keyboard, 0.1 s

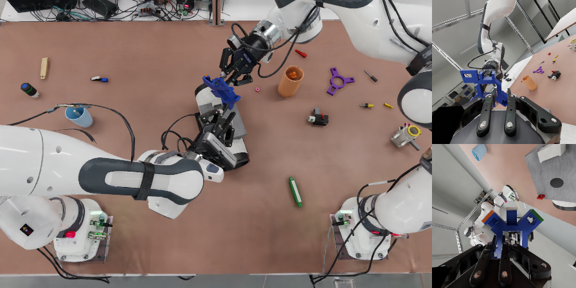R 16 651 435, -66 13 -74, 61 66 -42, 14. L 34 697 364, 51 7 86, 63 65 -42, 27. Camera 1038, 0 94 35, 100 0 0

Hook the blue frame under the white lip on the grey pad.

R> x14 L> d1
